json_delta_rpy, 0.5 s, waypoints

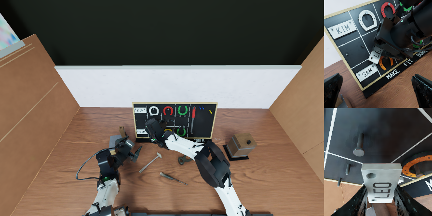R 463 164 136, 73 37 -57, -31 -56 -76, 34. L 322 238 197, 86 -47 -17, -50 -82 -27, 85. Camera -44 65 849, 69 3 -72, 2 -100 -2

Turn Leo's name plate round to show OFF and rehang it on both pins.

{"right": {"position": {"x": -59.0, "y": -84.6, "z": 13.2}, "rotation": {"roll": -22.0, "pitch": 6.1, "yaw": 45.8}, "grip": 0.00}, "left": {"position": {"x": -10.6, "y": -100.3, "z": 11.7}, "rotation": {"roll": 26.8, "pitch": -17.5, "yaw": -34.8}, "grip": 0.98}}
